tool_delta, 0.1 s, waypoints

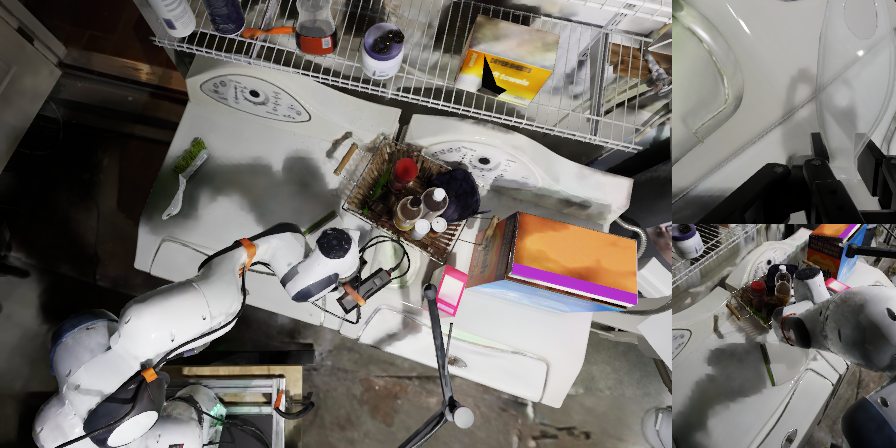R 28 1140 92, 10 98 -15, -81 -1 -59, 21. Camera 1210, 0 98 22, 100 0 0

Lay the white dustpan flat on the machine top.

R500501501500500500479
